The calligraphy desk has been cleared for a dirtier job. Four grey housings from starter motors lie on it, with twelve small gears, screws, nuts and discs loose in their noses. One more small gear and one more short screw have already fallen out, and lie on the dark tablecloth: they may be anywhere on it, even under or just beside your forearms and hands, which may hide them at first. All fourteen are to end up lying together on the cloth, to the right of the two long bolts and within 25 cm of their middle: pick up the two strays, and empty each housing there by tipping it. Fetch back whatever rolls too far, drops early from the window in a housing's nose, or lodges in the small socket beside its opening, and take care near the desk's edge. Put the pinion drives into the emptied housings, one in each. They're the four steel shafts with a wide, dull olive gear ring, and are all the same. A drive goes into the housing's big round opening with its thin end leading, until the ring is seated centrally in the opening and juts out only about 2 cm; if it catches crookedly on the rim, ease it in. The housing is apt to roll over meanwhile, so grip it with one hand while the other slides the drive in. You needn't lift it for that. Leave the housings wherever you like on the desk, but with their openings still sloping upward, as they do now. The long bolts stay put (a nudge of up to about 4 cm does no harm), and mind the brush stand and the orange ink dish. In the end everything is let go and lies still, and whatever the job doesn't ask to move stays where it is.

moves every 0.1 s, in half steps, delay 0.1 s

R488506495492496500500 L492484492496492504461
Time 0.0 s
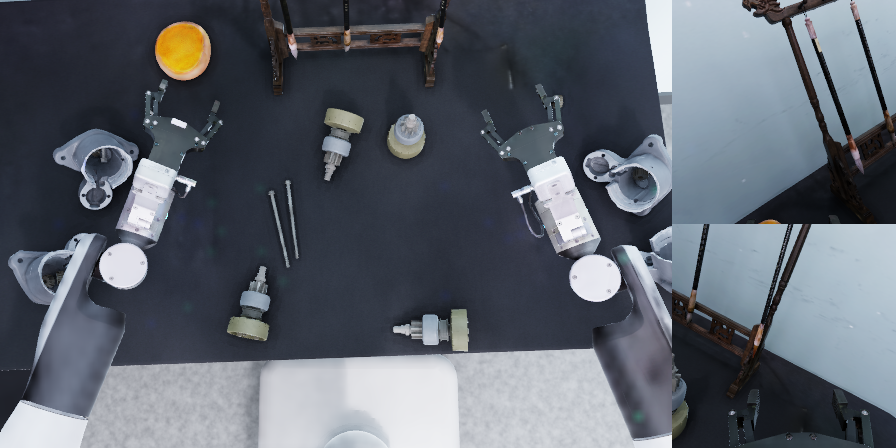C580 R554683326467506594587463532070e596661188 L439683330527508596589537472069e401659192

R477512489486492503500 L483466487494484510461
R469514483482488503500 L469456473495480514473
R465518482476486503500 L458460462493478516492
R473512485482490503500 L466472466495482512500
R477506489486492503500 L464486464496486510500
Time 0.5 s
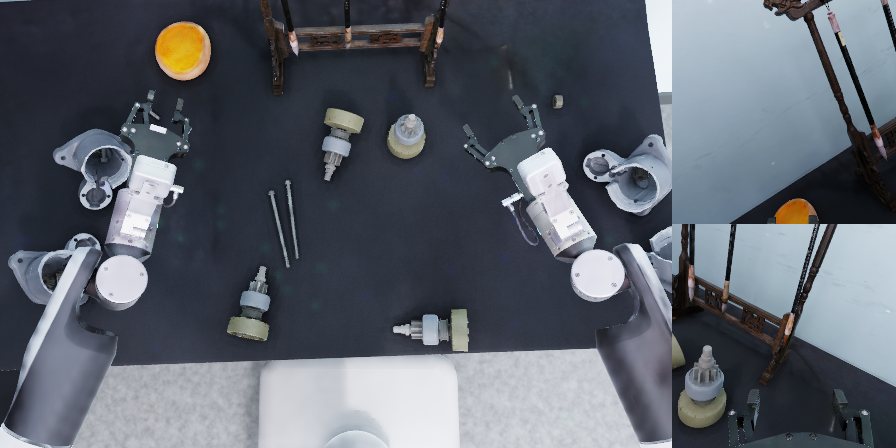C580 R547687322459520589585472545070e598660189 L432676324510516598588544484031e397656186

R473512487484490503500 L452498456494484510500
R471510487484490503500 L446502451494484510500
R482508491490494500500 L464502466496490506500
R482506491490494500500 L462502466494490508500
R475512487484490503500 L452500458494486510500
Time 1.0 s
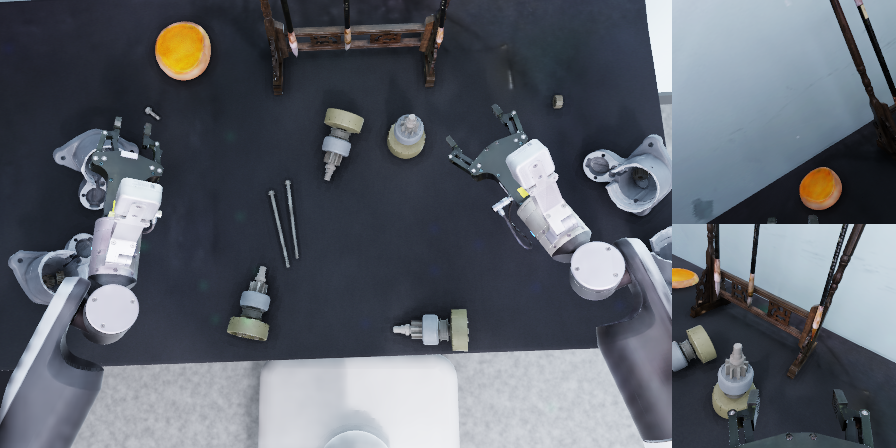C580 R540690319452530583582480554070e598659190 L421675314496520598586551493031e393653177

R471510487482490503500 L446502453494484510500
R484506495488494501500 L464502466494490506500
R480504493490492502500 L471516471494488508500
R477510489486492503500 L469526473494484510500
R479512489486492501500 L475530473494486508500
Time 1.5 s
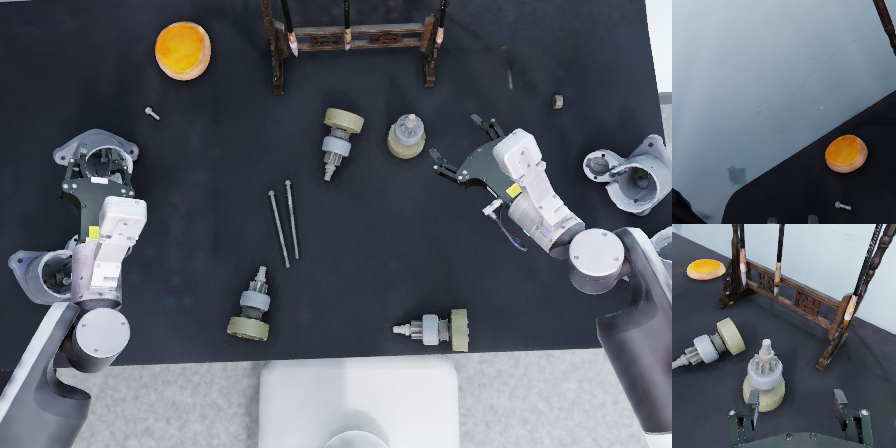C580 R534693316445539574577490563070e598658193 L409677305481524595581558502031e390650171

R482508493488494503500 L479524479496488508500
R488504497492496502500 L487516487496492504500
R490504496494496500500 L494518492496494502500
R492504496494498500500 L494518494498494504500
R492504496496498500500 L496518494498494504500
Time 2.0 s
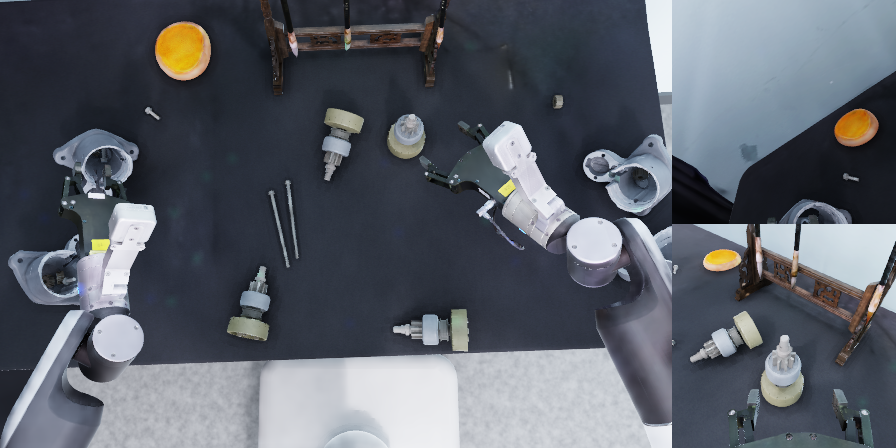C580 R531695314441545567574496567070e598657195 L405682301471525592578563507031e392652169

R490504496496496502500 L496514496498494502500
R492504496 L496512496498496502500
R494504498496498500500 L494512496498496504500
R492504496494498500500 L494514496498494504500
R494502498 L498510498
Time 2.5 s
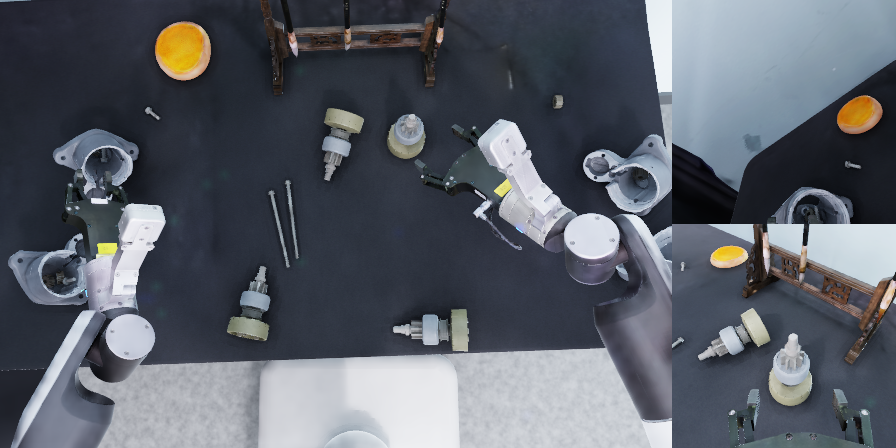C580 R529696313439547564573499569070e598657196 L404685299466526590575565509031e394654169

hold
hold
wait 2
R485512515 L483514521
R471522529 L468528542
R473514525 L470522538
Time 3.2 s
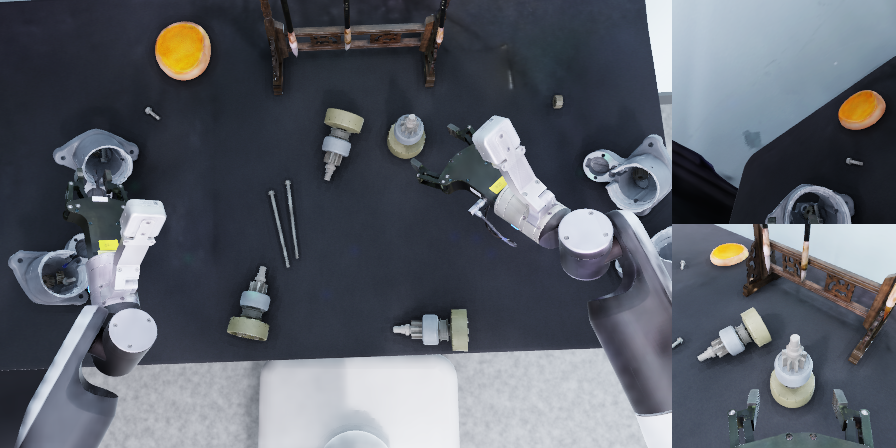C580 R526698315439548564573500569070e596658199 L401689302465526590575566510031e395655171

R473514527 L477516529
R468522536 L479518529
R467518532 L487510519
R475512523 L498502506
R489506513 L502500502500500500469
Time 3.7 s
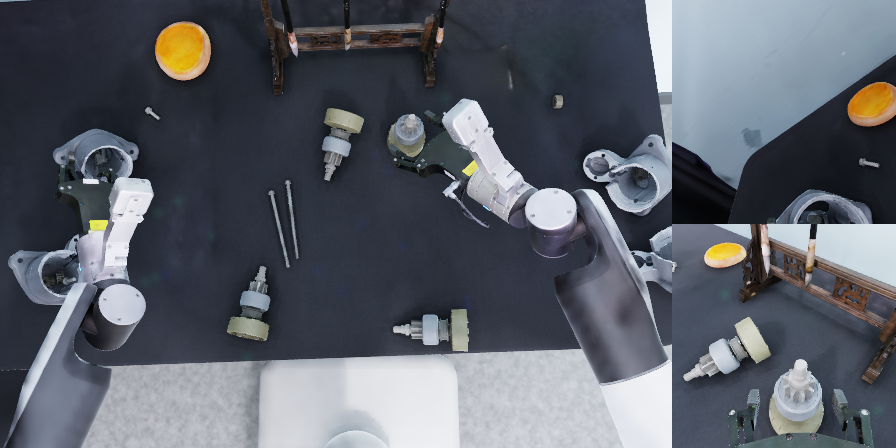C580 R519703322439547564572500569070e588660206 L396693308465526590575566510031e396656176

R496500504 L502500502500498500469
L500500500500498500483
L504502500500500500494
L502500500500500500494
L500500500500500500493
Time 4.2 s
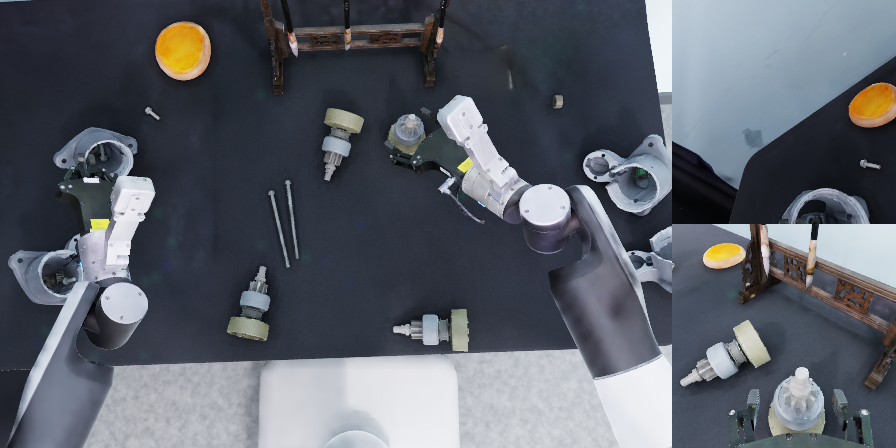C580 R518704323439547564572500569070e587660207 L396692309464526590574566511007e396657177

R500500500500500500460
R500500500500500500460
R500500500500500500460
R500500500500500500460
R500500500500500500460
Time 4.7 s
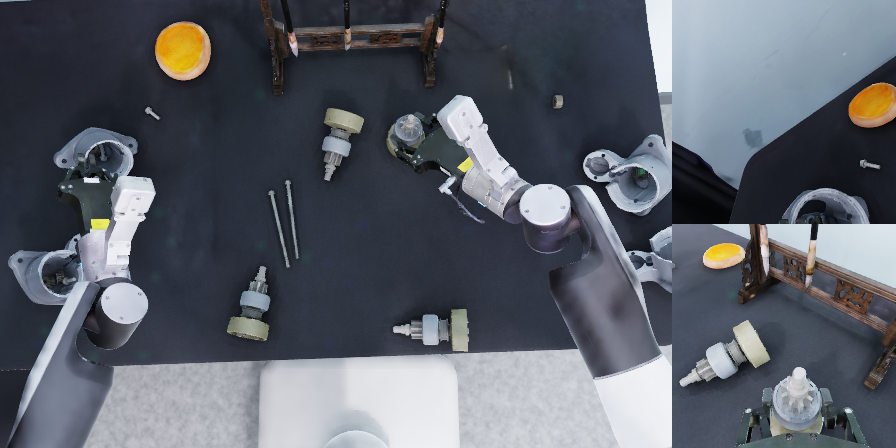C580 R518703323439547564572500569045e587660207 L396692309464526590574566511007e396657177

R500500500500500500460
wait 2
L502474500
L504450500
R506486496496498494490 L529450511504498500493
R510472492491494488490 L553460519506496502493
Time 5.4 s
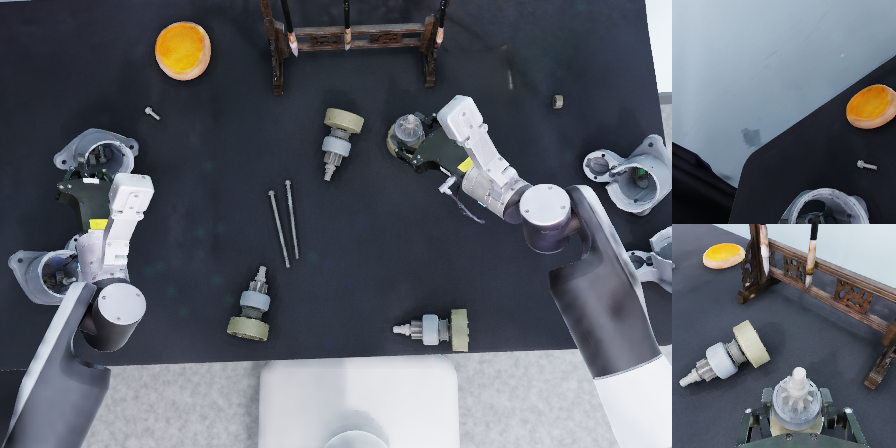C580 R518703322439548563572500569045e587659208 L398689308464528589575566510008e397657177

R510462496494492490490 L563472521504496500493
R510462500495492488490 L563476523504494500493
R510468498493490482490 L565480525504494502493
R510470496493488482490 L569488523504494500493
R508474498493488482490 L565488523504494500493
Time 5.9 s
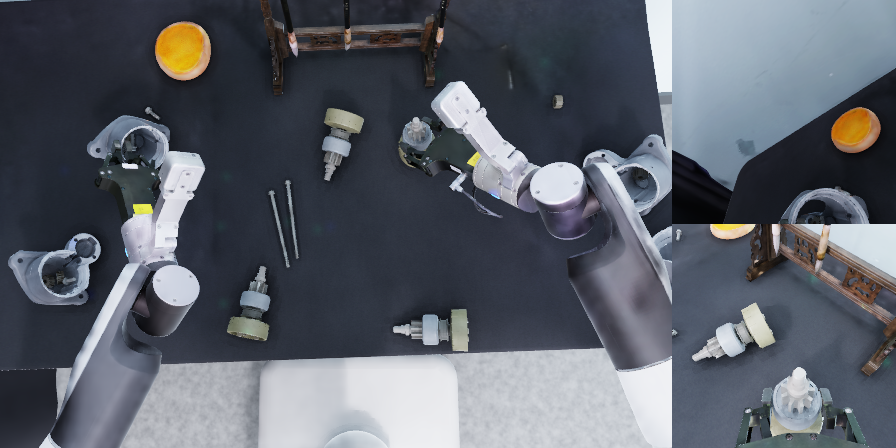C580 R522700319443563552567499575045e591654212 L414687312459528587574566513007e407663184

R510482498491488482490 L569488523504494500493
R508484498491488482490 L567486523504494500493
R512486499491490482490 L567488523504494500493
R510488498491490482490 L567488523504492500493
R510488500491488482490 L567488521504494500493
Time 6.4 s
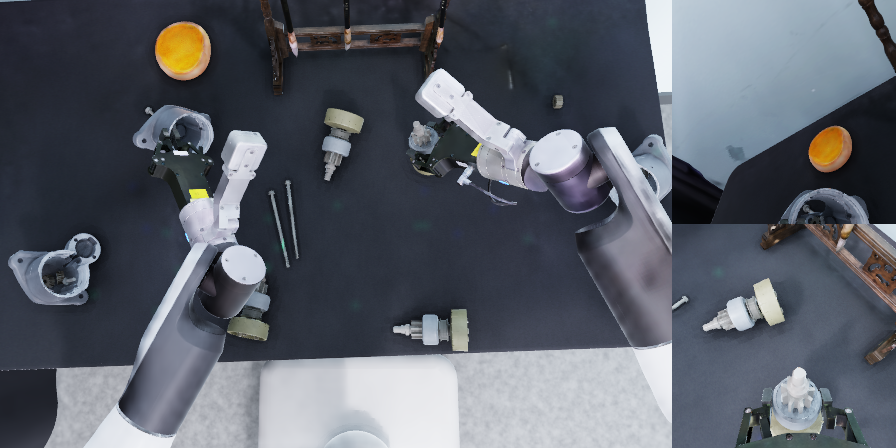C580 R524699316449577539558497582045e593646220 L431687317455528585573566518007e423669192

R512488495489486479490 L563488521504494500493
R516488495487484473490 L559488519504494502493
R510486494485482473490 L535488514
R510484496487484473490 L510488508
R512488495487484473490 L494486504
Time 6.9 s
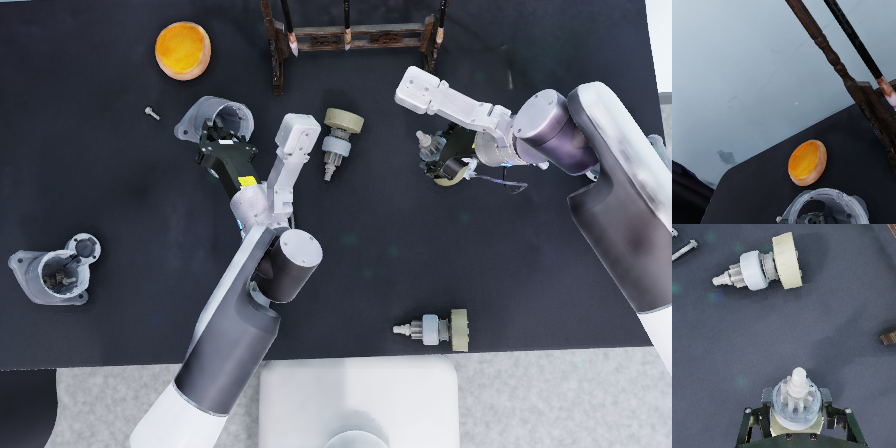C580 R528699312465591520545498589045e590635230 L445688320452528583573565520007e436670199

R512490493485482473490 L494484504
R506508498489488481490 L494486504
R500526504495492488490 L494486504e487496511
R486534505498496494490 L496490502e487496511
R472528509e469496516 L498492502
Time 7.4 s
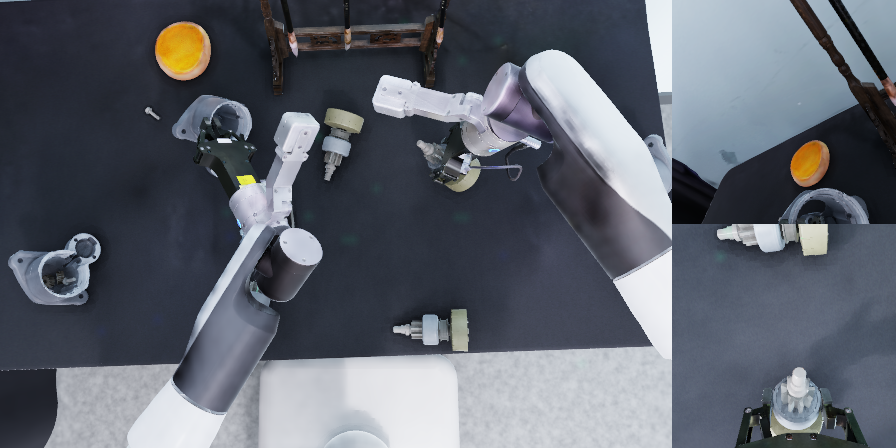C580 R531703310480598507535501594045e583627238 L444687320451527583573565522007e435670199

R474516505e479492511
R484514503
R484518505
R482518505
R486516503
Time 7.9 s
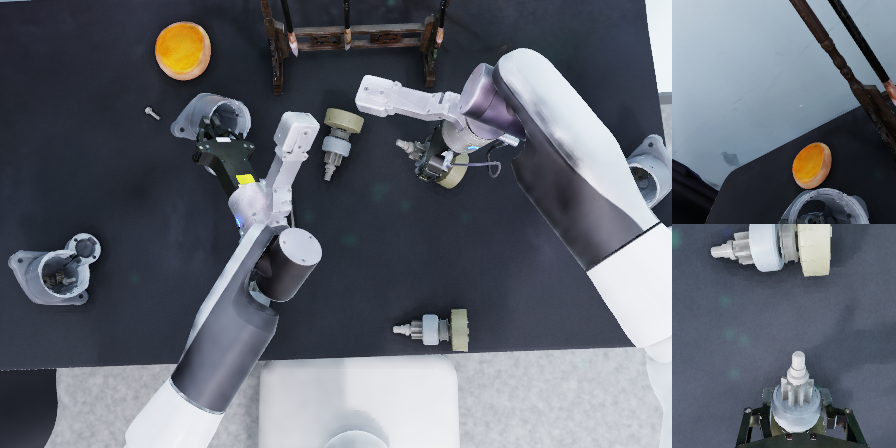C580 R526707312480598507534500594045e577627240 L444686320451526583572566522007e434669200

R490512500 Le488496509
R490512500 Le489496511
R490512500 L498496502
R488514501
R488514501
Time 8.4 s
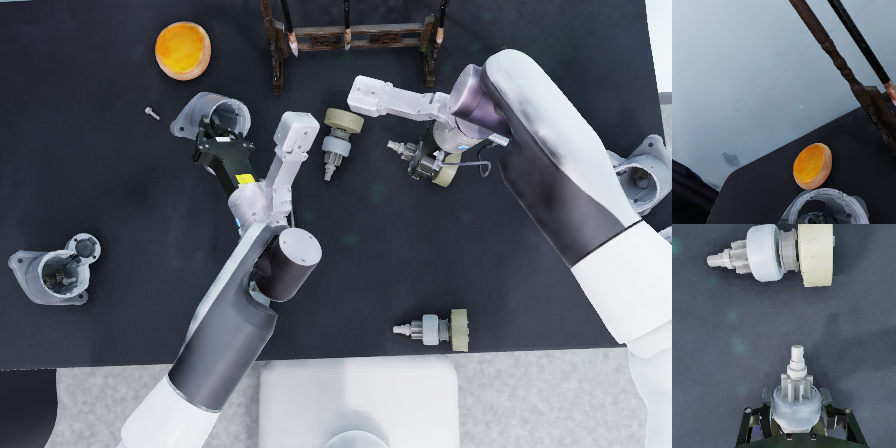C580 R523709313480598507535500594045e574628241 L444686320451526583572566522007e433669201

R492510498
R496504498
R498502498e498492504
R498502498
hold
